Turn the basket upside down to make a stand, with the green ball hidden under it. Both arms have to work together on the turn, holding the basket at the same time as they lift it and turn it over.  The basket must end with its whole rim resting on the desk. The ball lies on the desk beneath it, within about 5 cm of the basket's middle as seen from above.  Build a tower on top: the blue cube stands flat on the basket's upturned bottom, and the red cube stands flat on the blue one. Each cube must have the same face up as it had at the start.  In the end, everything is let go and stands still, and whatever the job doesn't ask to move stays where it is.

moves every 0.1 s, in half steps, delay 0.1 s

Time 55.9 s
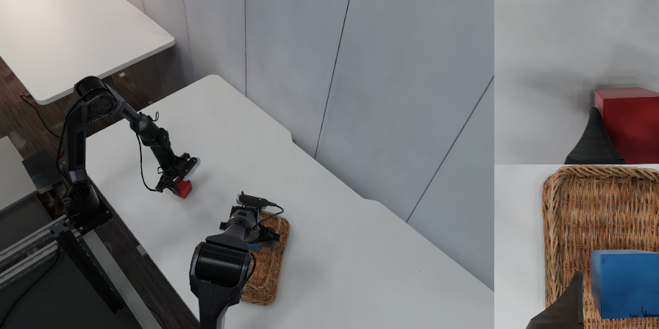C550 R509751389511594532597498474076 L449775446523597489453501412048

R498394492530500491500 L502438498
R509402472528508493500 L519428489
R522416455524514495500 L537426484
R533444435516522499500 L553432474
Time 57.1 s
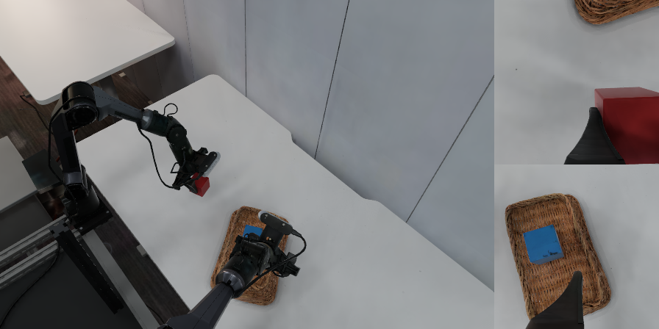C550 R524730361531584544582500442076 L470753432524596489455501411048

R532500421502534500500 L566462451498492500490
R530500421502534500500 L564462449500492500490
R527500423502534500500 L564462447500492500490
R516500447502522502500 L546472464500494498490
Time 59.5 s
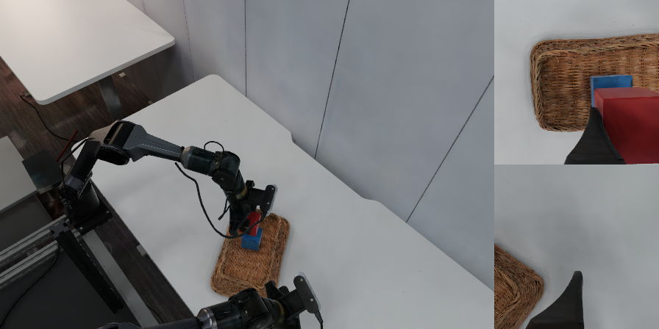C550 R535732324551584518536498407076 L507738389524597494474500403048

L515480487
L510480490
L508482496
L506482500
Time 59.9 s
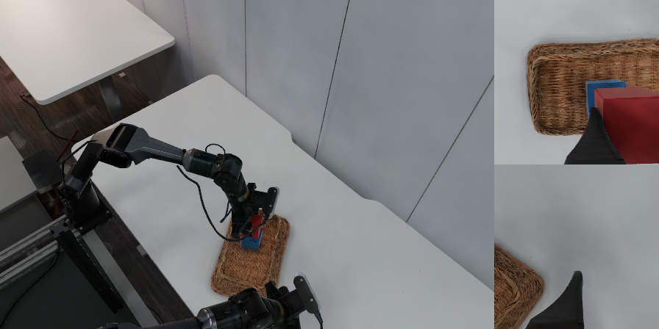C550 R535732324551584518536498407076 L508738388524597493475500403048

L506482500
L506482500
L506482500
L506484500
L504488500
L502490500
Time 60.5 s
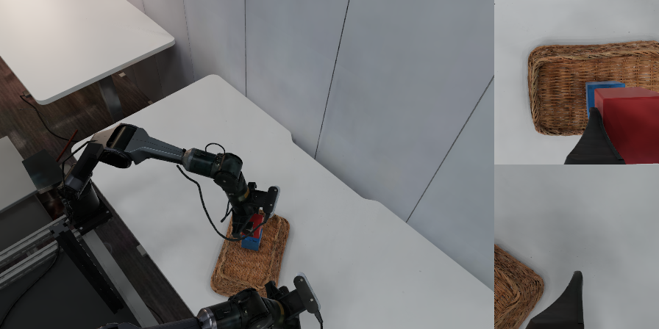C550 R535732324552584518536498407076 L508737388525597493475500403048

L502494500
L500494500
L500494500
L500496500
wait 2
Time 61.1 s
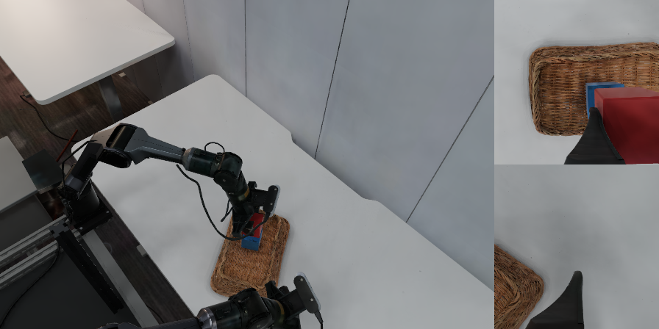C550 R535732324552584518536498407076 L509736388525597493475500403048

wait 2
L498514502
L498526504
L500536504
L502540504
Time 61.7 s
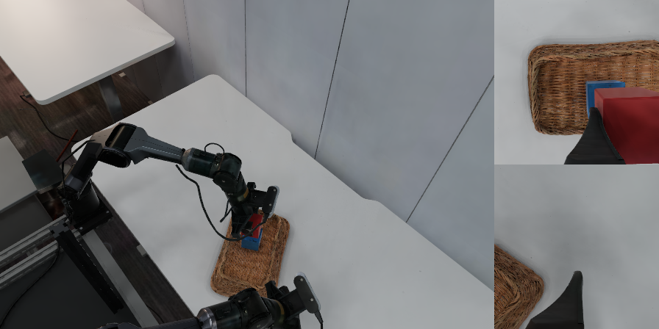C550 R535732324552584518536498407076 L508739388525597493475500403048

L506536504
L506534504
L506530504
L504528504
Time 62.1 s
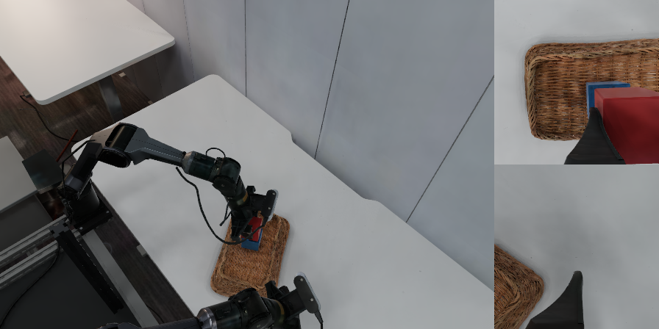C550 R535732324552584518536498407076 L508742388526596493475500403048

L504524504500498500530
L502522504500498500530
L502520504500498502525
L502518506500500502505
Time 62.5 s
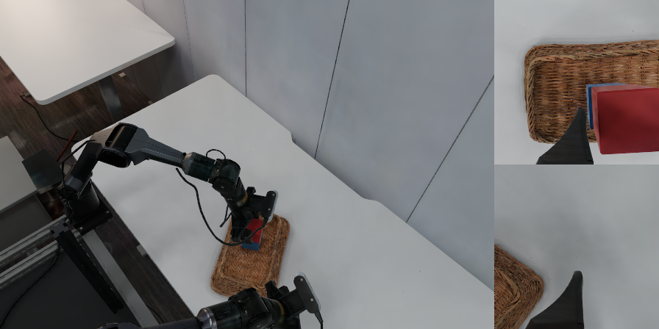C550 R535732324552584518536498407076 L508743388527596493476500403076

L502518506
L500518506
L500516502
L498504502500500500500
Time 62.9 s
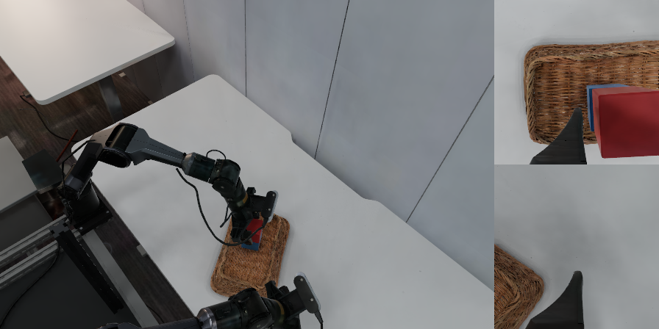C550 R535732324552584518536498407076 L508744388527596493476500403077

L496490502500500496500
L494462502499500488500
L494436502495500482500
L496404504493500474500
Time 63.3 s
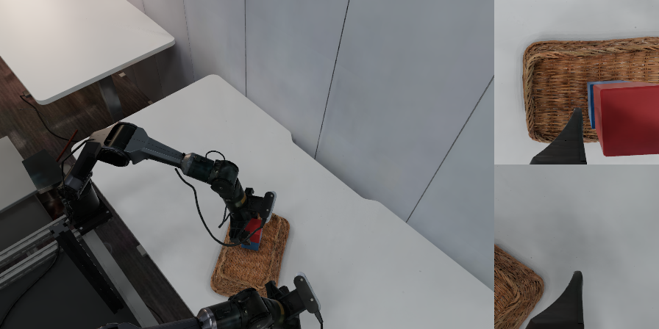C550 R535732324552584518536498407076 L507742388529595493476500403077

L494386504491500468500
L472398507491500470500
L451416512493498474500
L431446515495498480500
